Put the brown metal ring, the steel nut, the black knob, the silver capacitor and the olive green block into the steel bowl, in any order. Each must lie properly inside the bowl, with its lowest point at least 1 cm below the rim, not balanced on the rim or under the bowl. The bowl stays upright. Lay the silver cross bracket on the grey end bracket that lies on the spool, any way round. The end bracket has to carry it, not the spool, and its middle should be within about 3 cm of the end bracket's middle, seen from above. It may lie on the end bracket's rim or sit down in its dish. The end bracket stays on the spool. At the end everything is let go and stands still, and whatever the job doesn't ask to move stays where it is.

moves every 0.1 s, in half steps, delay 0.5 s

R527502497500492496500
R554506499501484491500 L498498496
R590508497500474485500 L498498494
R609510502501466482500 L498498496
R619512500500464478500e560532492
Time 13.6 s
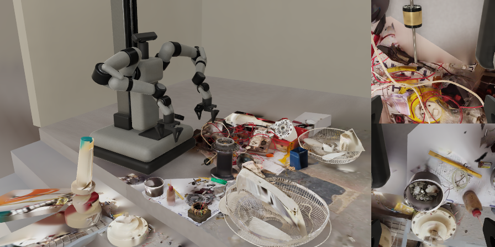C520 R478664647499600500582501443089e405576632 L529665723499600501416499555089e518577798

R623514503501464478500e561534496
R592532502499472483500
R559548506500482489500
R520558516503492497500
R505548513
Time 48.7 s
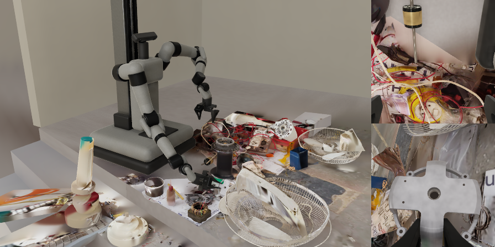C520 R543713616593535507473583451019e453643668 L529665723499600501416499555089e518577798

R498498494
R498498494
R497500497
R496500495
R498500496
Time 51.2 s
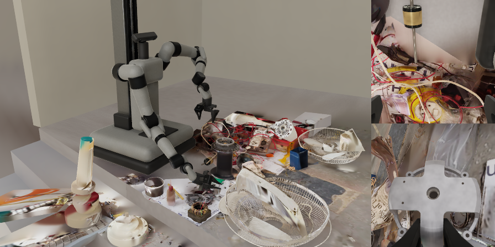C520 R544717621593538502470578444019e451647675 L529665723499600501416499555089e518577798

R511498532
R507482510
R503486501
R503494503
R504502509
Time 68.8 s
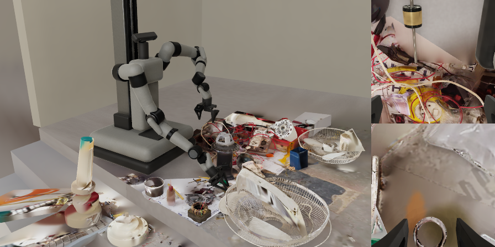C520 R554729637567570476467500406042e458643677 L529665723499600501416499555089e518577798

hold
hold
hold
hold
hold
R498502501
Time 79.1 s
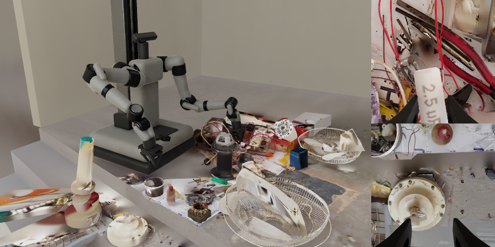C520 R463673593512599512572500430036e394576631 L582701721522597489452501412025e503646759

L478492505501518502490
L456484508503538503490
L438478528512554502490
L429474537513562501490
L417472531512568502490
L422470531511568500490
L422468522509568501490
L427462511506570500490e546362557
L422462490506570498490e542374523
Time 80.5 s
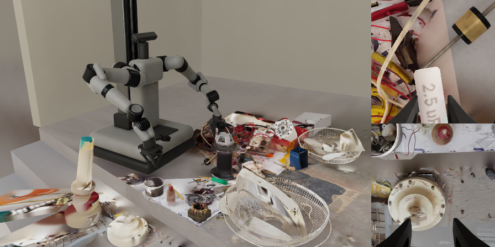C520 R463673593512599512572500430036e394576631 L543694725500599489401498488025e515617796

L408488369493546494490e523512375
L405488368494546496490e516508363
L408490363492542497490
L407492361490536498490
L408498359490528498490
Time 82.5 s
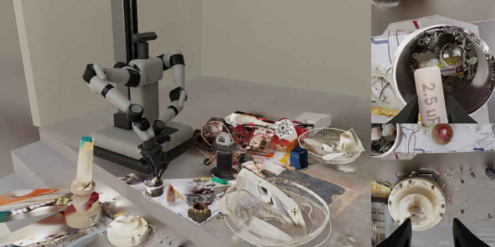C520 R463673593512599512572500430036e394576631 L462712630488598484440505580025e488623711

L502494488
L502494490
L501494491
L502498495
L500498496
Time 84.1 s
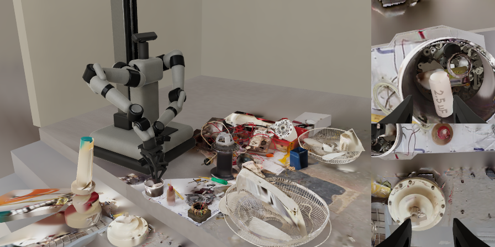C520 R463673593512599512572500430036e394576631 L461709627487597479441509580035e488624712

L531442528
L525456524
L513482521507498501500
L507496512
L500504511
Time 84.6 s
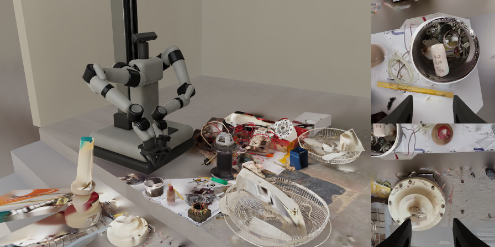C520 R463673593512599512572500430036e394576631 L465690633488597480441509581035e500618716

L500504511
L500504511
L500504511
L501504508
L500502504
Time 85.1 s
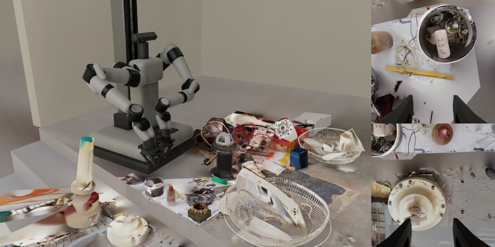C520 R463673593512599512572500430036e394576631 L469682635488597480441509580035e506613718

hold
hold
hold
hold
hold
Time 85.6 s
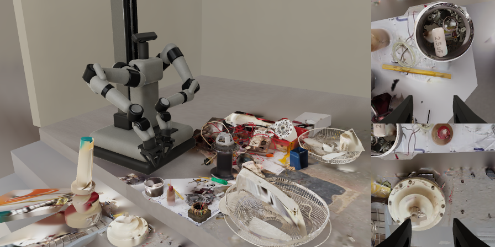C520 R463673593512599512572500430036e394576631 L469682636488598482441508580035e506613718

hold
hold
hold
hold
hold
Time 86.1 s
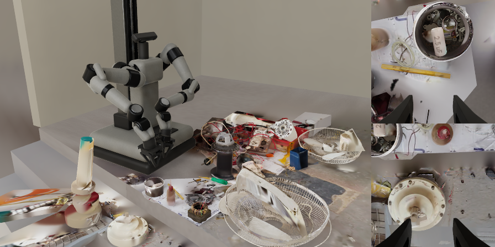C520 R463673593512599512572500430036e394576631 L469682636488598482441507580035e506612718

hold
hold
hold
hold
hold
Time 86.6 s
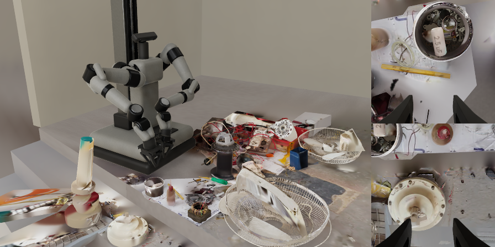C520 R463673593512599512572500430036e394576631 L469682636488598482440507580035e506612718

done
